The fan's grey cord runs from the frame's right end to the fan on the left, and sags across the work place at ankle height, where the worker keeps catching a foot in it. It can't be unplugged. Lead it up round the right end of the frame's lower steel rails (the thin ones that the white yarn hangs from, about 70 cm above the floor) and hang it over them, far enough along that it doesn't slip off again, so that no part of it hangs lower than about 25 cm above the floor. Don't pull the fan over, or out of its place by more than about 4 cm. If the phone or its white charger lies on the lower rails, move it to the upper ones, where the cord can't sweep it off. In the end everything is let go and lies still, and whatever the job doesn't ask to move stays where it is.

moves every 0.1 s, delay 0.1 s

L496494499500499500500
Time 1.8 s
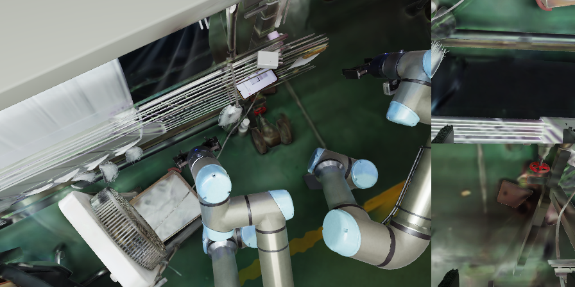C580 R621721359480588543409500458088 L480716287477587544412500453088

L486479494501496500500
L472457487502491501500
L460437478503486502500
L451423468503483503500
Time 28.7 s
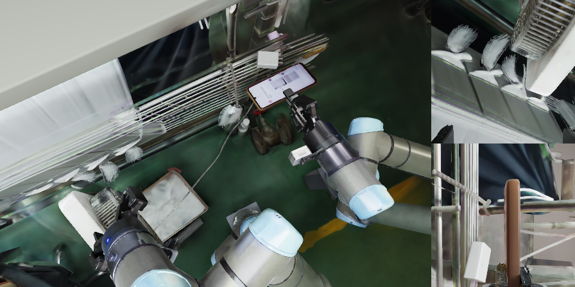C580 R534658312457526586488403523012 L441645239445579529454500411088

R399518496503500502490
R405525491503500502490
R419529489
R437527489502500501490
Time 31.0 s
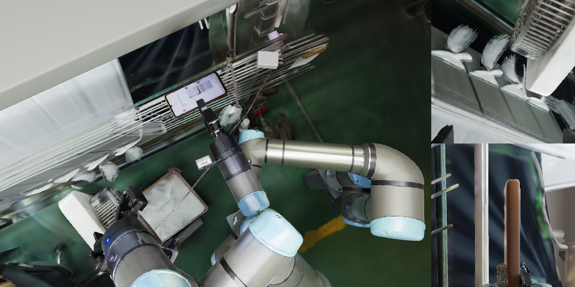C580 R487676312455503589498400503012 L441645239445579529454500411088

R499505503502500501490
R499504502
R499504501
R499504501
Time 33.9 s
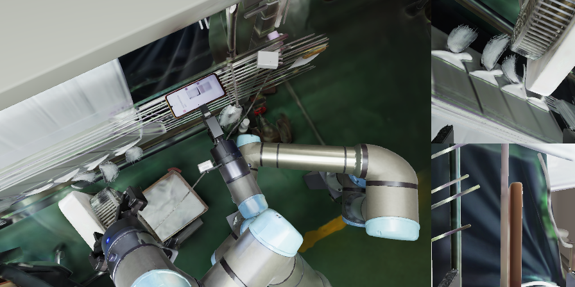C580 R489682309455501589499400500087 L441645239445579529454500411088

R503498494
R503498495
R503499495
R504499494
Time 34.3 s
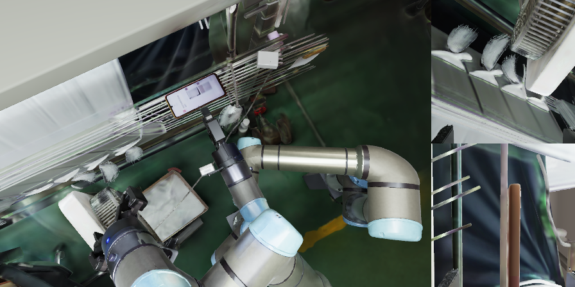C580 R490682307455501589499400500087 L441645239445579529454500411088

R504499494
R503498495
R503498496
R503498496
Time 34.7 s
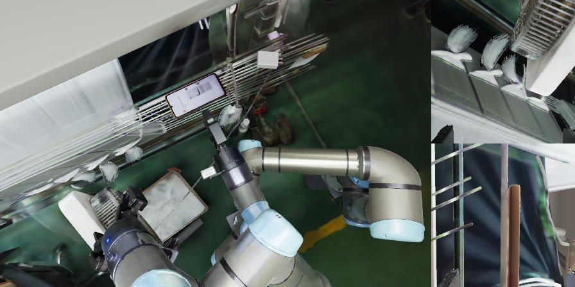C580 R490682306455501589499400500087 L441645239445579529454500411088

R503499496
R503499496
R503499497
R502498497
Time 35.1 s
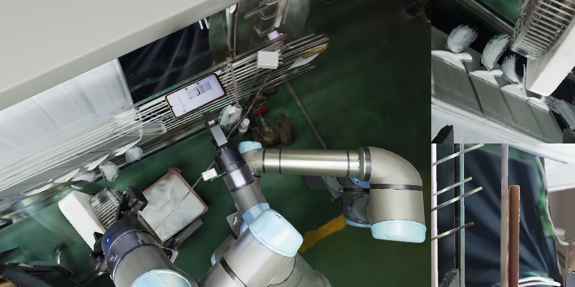C580 R491682304455501589499400500087 L441645239445579529454500411088

R502498498
R502498497
R502498498
R502499497
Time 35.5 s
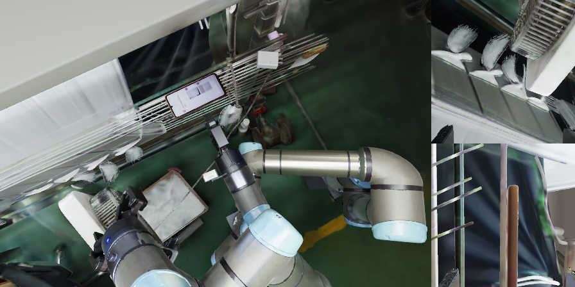C580 R492682303455501589499400500087 L441645239445579529454500411088

R502499498
R502499497
R502499498
R503499497
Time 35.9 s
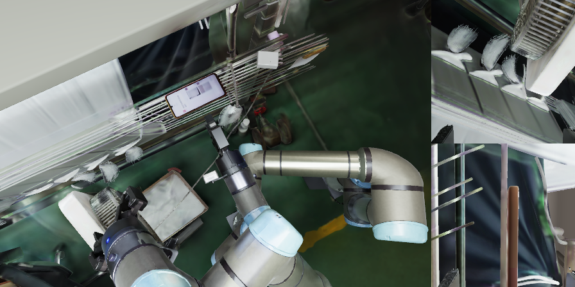C580 R492682303455501589499400500087 L441645239445579529454500411088

R503498498
R502498498
hold
hold
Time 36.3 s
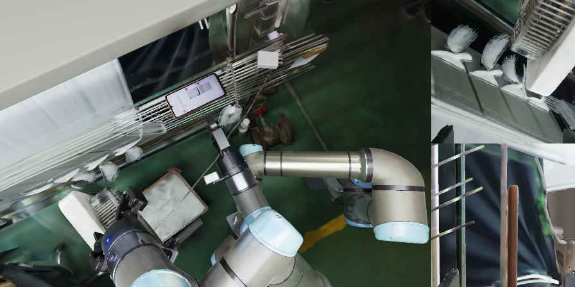C580 R493682302455501589499400500087 L441645239445579529454500411088

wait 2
R502502501500500499500
R506513503500500496500
R513529505500499490500
R522545508499499485500
R531559509498499480500
R541572510497499477500
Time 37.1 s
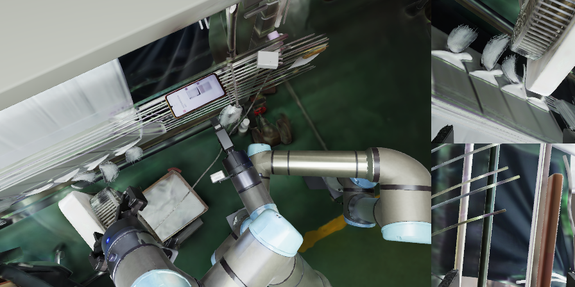C580 R500696304455509589482402501087 L441645239445579529454500411088

R551584509496499475500
R562592507494499473500
R572598504493499473500
R579599500493499473500
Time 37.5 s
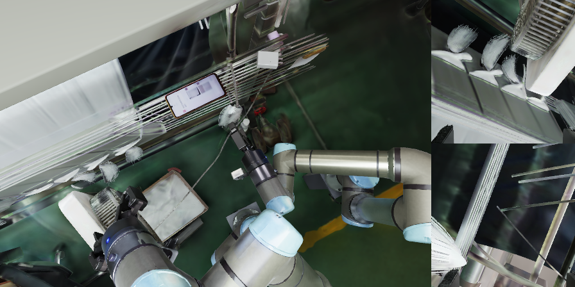C580 R521729307460530587450413507087 L441645239445579529454500411088

R583597497493499474500
R583591493492500476500
R580581491492500479500
R570568490493501483500
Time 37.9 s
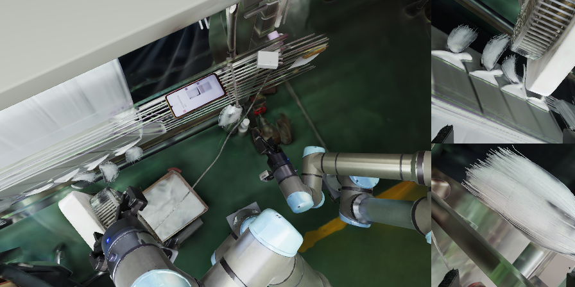C580 R552764305472549583426434514087 L441645239445579529454500411088

R555550492495500486500
R534531495497500492500
R515513498498500496500
R503504500
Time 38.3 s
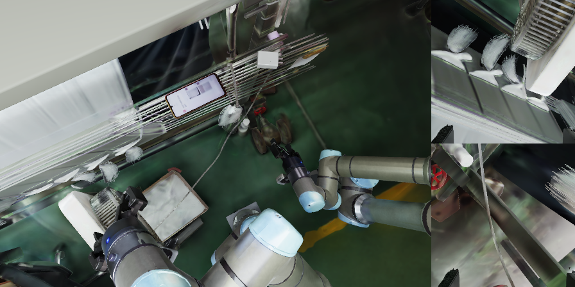C580 R567777303479556580419444517087 L441645239445579529454500411088

hold
hold
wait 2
R498502502
R491510508498499499500
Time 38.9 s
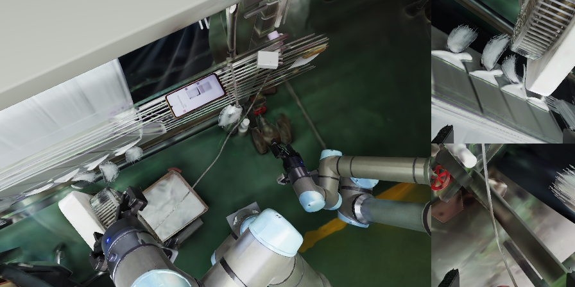C580 R567777303479556580418445518087 L441645239445579529454500411088

R482521518496498497500
R474532530493497495500
R470542541492497494500
R468550551492496495500
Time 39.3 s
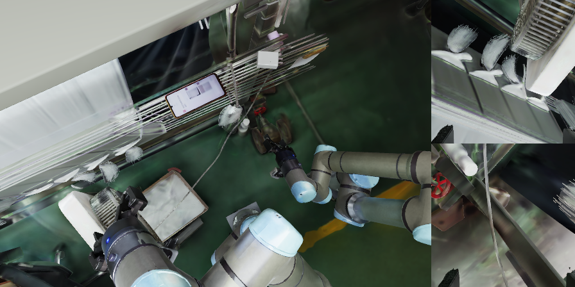C580 R558788313480563575415450519087 L441645239445579529454500411088

R471557559492494495500
R477561565493492496500
R485562568494492497500
R493562567496492499500
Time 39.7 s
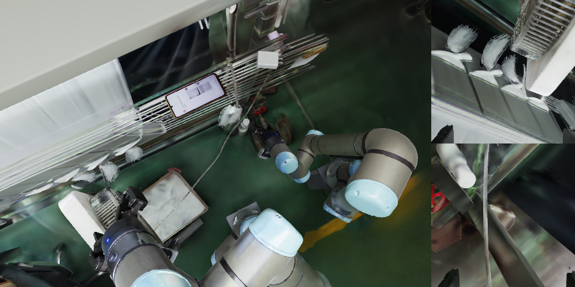C580 R549809335477570567411456515087 L441645239445579529454500411088

R501559562498492500500
R508553553500492500500
R511544542501493500500
R511533531501495500500
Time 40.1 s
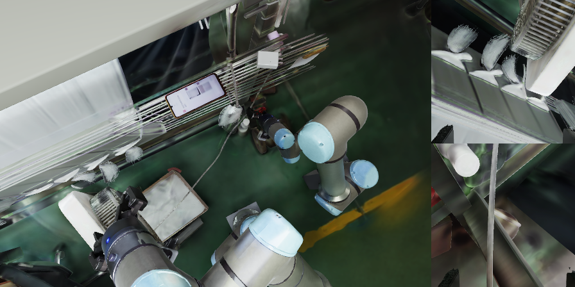C580 R550829356470571564410456507087 L441645239445579529454500411088

R508521519500497500500
R504509508
R501502502
hold
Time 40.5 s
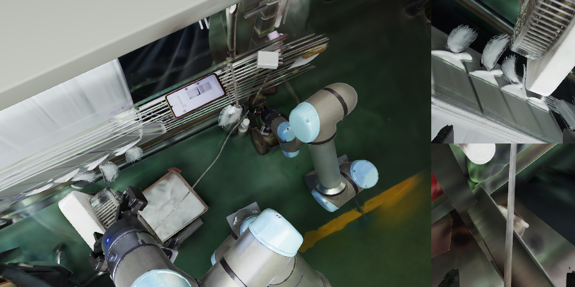C580 R552834361469571563410456505087 L441645239445579529454500411088

hold
hold
R498504503500500500460
R496508507500500500460
R495512509500500500460
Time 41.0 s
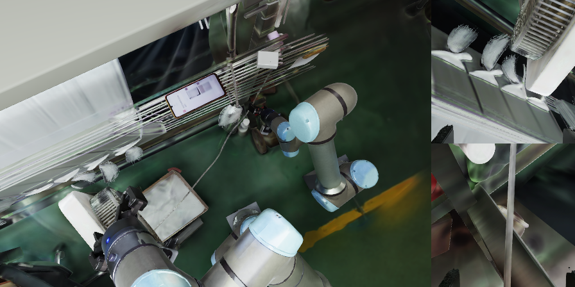C580 R551835362469571563410456505071 L441645239445579529454500411088

R496511509500500500464
R497508507500500500480
R497507506500500500489
R497507506
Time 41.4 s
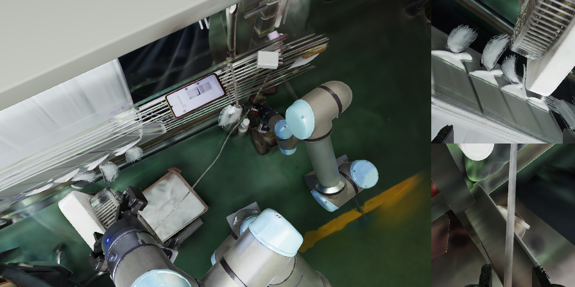C580 R550838365468571563410456505035 L441645239445579529454500411088

R497508506
R498507506
R498507504
R498506504
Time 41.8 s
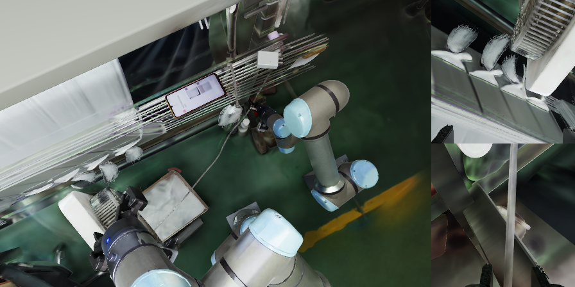C580 R549841367469571563410456505035 L441645239445579529454500411088

R498505504
R499505504
R499504502
R499504502
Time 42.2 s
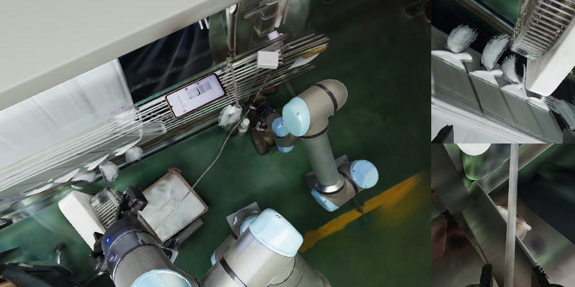C580 R548842368469571563410456505035 L441645239445579529454500411088

R499503502
R499504502
R499503502
R499503502
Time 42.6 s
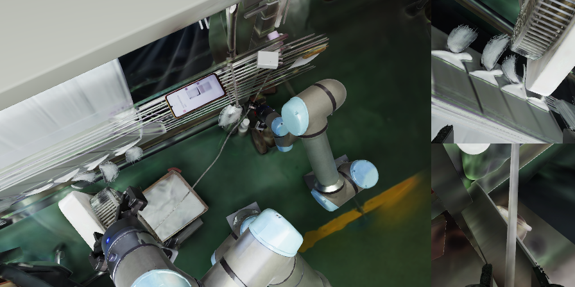C580 R548843369468571563410456505035 L441645239445579529454500411088

R500503502
R500503501
R499503501
R499503501
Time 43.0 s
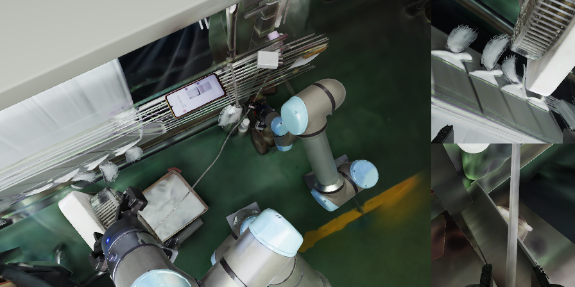C580 R548844370469571563410456505035 L441645239445579529454500411088

R499503502
R500503502
R499502502
R500503501
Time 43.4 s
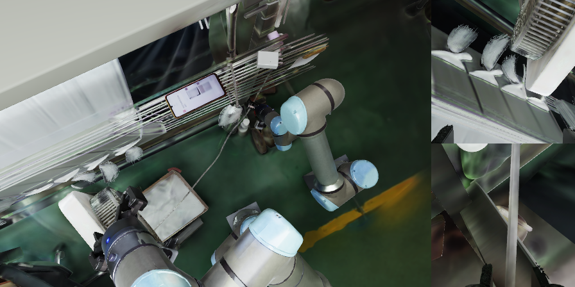C580 R547845371469571563410456505035 L441645239445579529454500411088

R499503501
R499503501
R499502501
hold
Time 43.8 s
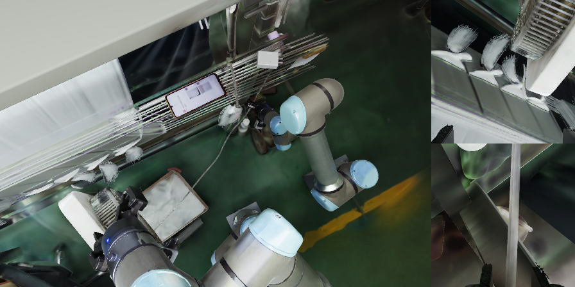C580 R547845371469571563410456505035 L441645239445579529454500411088

hold
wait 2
R500500500500500500465
R500500500500500500465
R500500500500500500466
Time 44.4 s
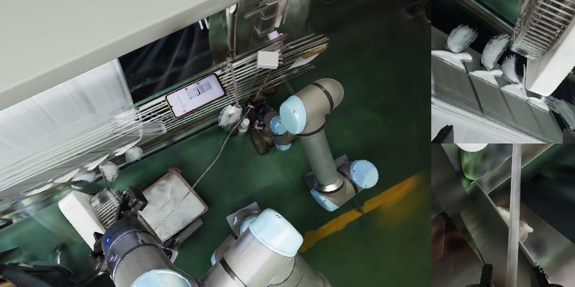C580 R547846371469571563410456505019 L441645239445579529454500411088

R500500500500500500481
R500500500500500500493
R500500500500500500493
R500500500500500500493
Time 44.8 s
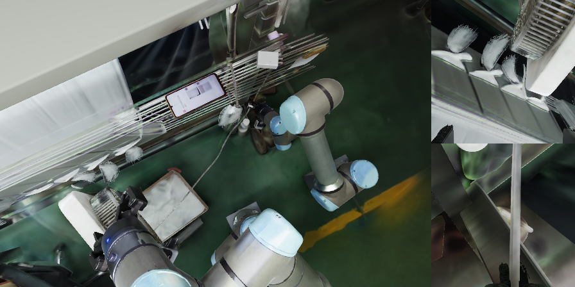C580 R547846371469571563410456505008 L441645239445579529454500411088

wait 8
R504495500500499500493
R507490500
R510485500500498499493
R509485500
R509486500500498499493
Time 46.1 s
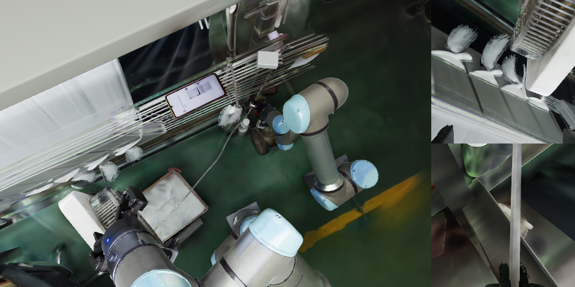C580 R550842371468571562410457503008 L441645239445579529454500411088

R509486500
R510486500500498499493
R510485499
R510485500500498499493
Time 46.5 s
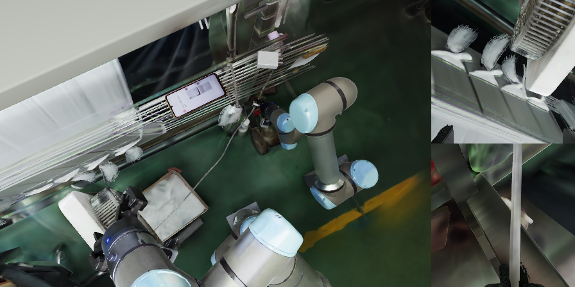C580 R553837371467572561409458501008 L441645239445579529454500411088

R509485500500498499493
R509486500
R509486499500498499493
R510486500
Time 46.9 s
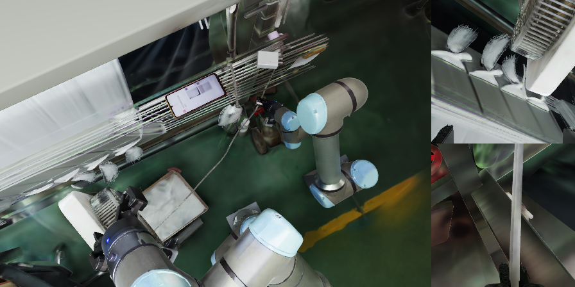C580 R556832370467572561409459499008 L441645239445579529454500411088

R510485500499498499493
R509486500
R509485500500498499493
R509486500
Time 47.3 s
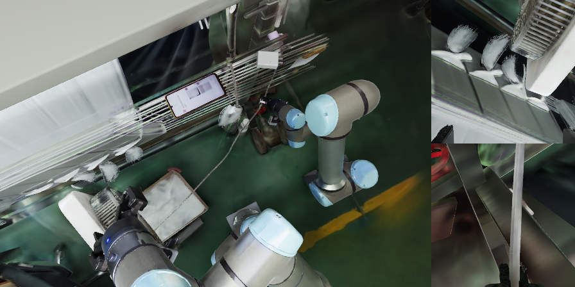C580 R559827370466573559408460498008 L441645239445579529454500411088

R510485500500498499493
R510486499
R510486500500498499493
R509486499
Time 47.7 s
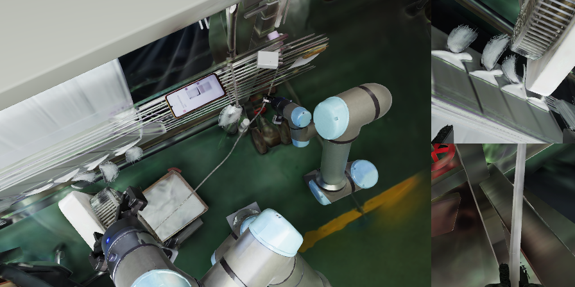C580 R563822370466574558408461496008 L441645239445579529454500411088

R509485500500498499493
R510485499500498499493
R510485500
R510486500500498499493
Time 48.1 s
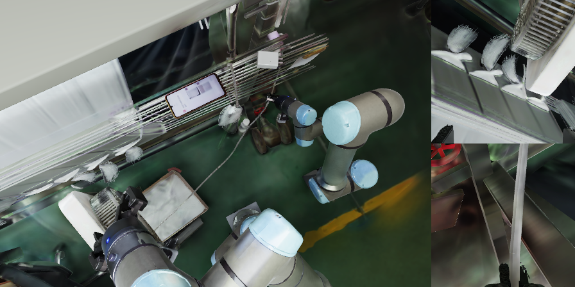C580 R566817370465574558408462493008 L441645239445579529454500411088

R509486500
R510486500500498499493
R509486499
R510486499500498499493
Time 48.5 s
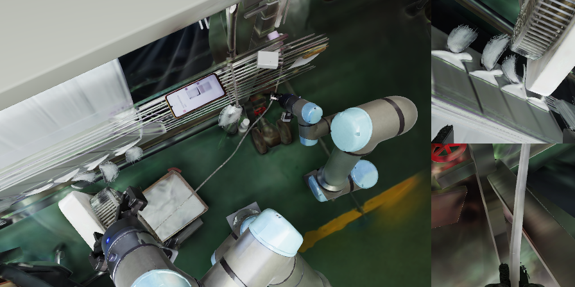C580 R570812370465575557408463492008 L441645239445579529454500411088

R509486499
R510486500499498499493
R509486500
R510485500500498499493
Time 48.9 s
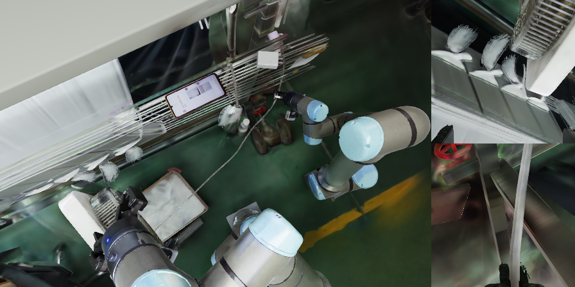C580 R573808370465576555407464490008 L441645239445579529454500411088

R509485499
R509486499500498499493
R509486499500498499493
R509486499
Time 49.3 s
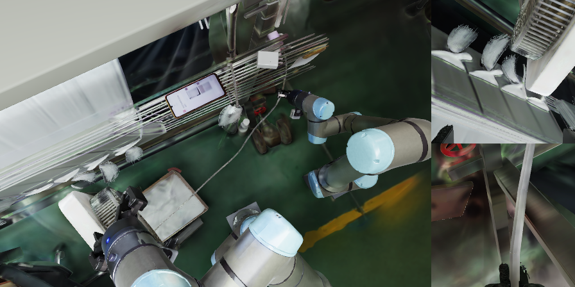C580 R576803370464576554407465488008 L441645239445579529454500411088

R509485499500498499493
R509485499
R509485499500498499493
R508485500
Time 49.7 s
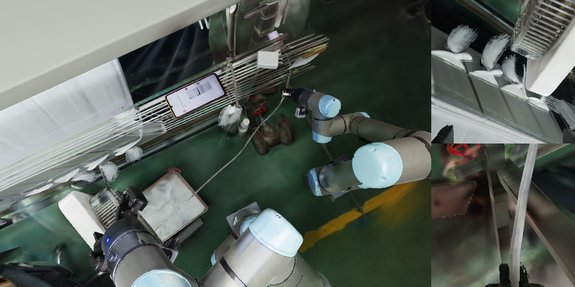C580 R579797369464577553407466486008 L441645239445579529454500411088

R508485499501498500493
R508484499
R509484499501498500493
R508486499
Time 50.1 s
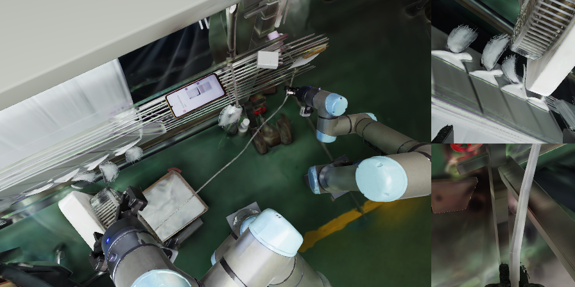C580 R582792369463576553407466484008 L441645239445579529454500411088

R508485499
R507484499501499500493
R507483499
R507484499502498500493
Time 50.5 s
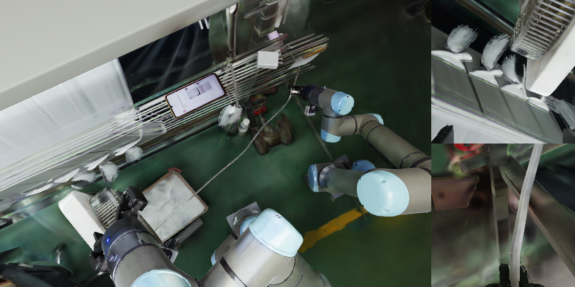C580 R585787368462576553408466483008 L441645239445579529454500411088

R508484499
R508485499501498500493
R507485498
R507484499501498500493
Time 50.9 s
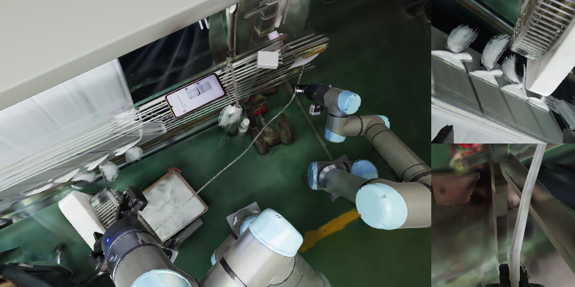C580 R588782367461576552408466480008 L441645239445579529454500411088

R507484499
R507485499502498500493
R507484499
R507484498
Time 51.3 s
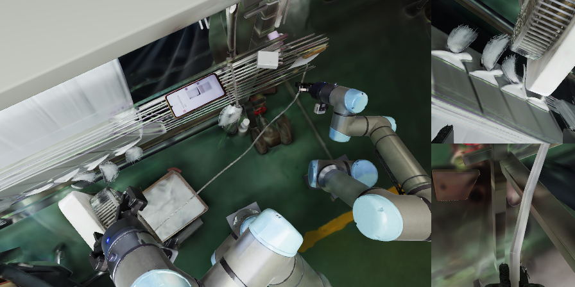C580 R590777367460575553408467478008 L441645239445579529454500411088

R507484499501499500493
R507484498
R507484499501498500493
R507484499
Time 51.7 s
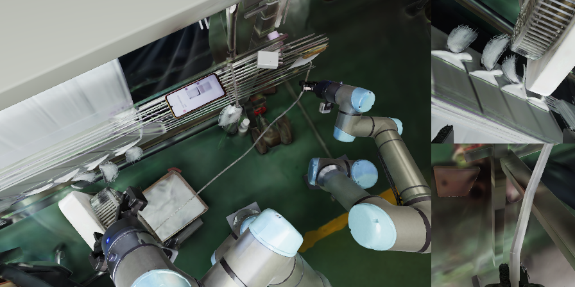C580 R593771366459575553409467477008 L441645239445579529454500411088

R507484499501498500493
R507484499
R507484499502499500493
R507484499
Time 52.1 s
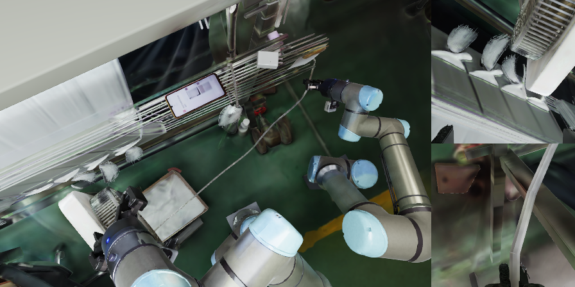C580 R595766366458574553409467475008 L441645239445579529454500411088

R506484499502499500493
R505483499
R504483500501498500493
R505483500501498500493
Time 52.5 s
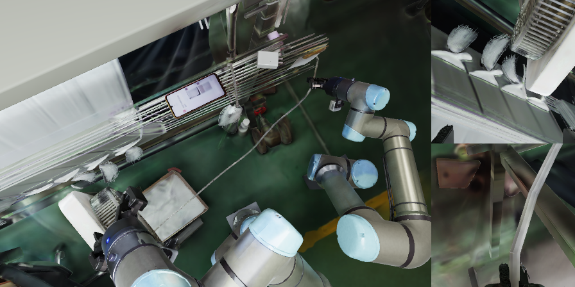C580 R597760365458573553409467473008 L441645239445579529454500411088

R505483500
R504483500503499500493
R503483500504499501493
R503483501505499502493
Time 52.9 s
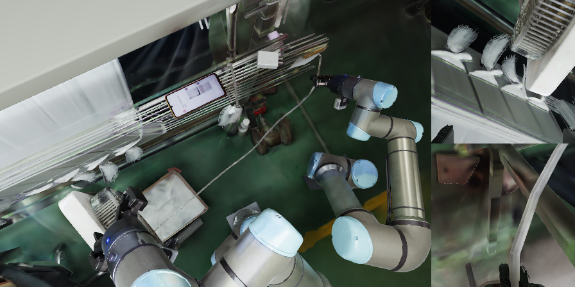C580 R598754365456572554410468470008 L441645239445579529454500411088

R503483501504499502493
R503482501504499502493
R502483501504499502493
R501482501504500502493
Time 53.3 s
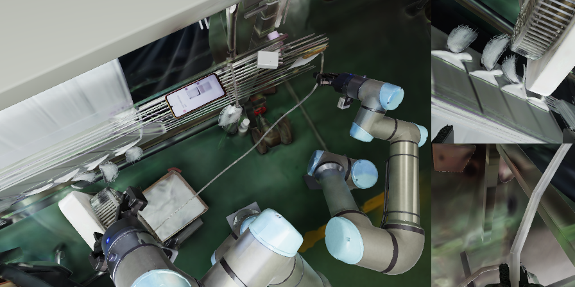C580 R599748365454568557411466468008 L441645239445579529454500411088

R501482502504500501493
R501482502504500501493
R501483502504499502493
R500483501504499502493
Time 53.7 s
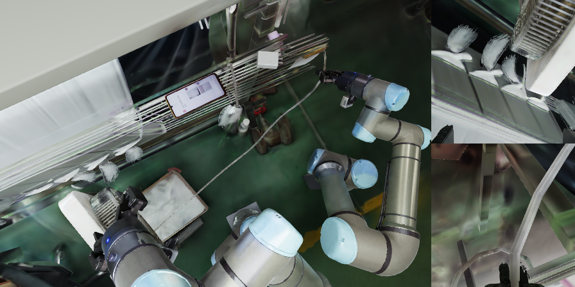C580 R600742366452564560412466466008 L441645239445579529454500411088

R501482501504499502493
R501482502504499501493
R501482502504499502493
R500486501503500501493
